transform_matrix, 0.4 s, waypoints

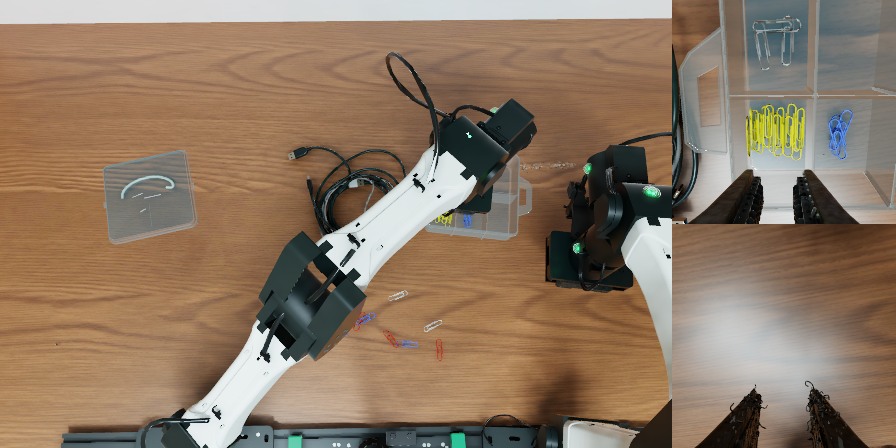R 239 -270 110, -3 0 -100, -13 -99 0, 17. L 373 -114 83, 21 -4 -98, -13 -99 1, 12. Camera 41 30 897, 34 3 -94, 1 -100 -3
right matrix: 0.991 -0.133 -0.025 0.239 -0.133 -0.991 0.002 -0.270 -0.025 0.001 -1.000 0.110; gripper: 0.017
left matrix: 0.969 -0.135 0.208 0.373 -0.129 -0.991 -0.039 -0.114 0.211 0.011 -0.977 0.083; gripper: 0.012

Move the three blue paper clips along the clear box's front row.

right matrix: 0.990 -0.141 -0.016 0.315 -0.141 -0.990 0.000 -0.207 -0.016 0.003 -1.000 0.099; gripper: 0.018
left matrix: 0.962 -0.224 0.159 0.355 -0.220 -0.975 -0.038 -0.058 0.164 0.002 -0.987 0.111
